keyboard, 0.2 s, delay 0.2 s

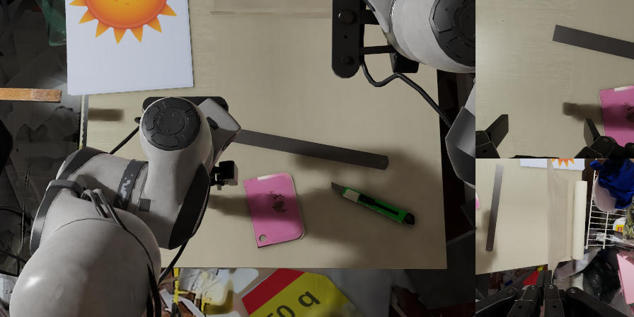R 188 872 382, 1 91 42, 0 -42 91, 3. L -75 1226 247, 1 100 0, 100 -1 0, 88. Camera 1309, 0 97 23, 100 0 0

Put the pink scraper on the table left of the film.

R> x3 L> d28 f7 s6 q2
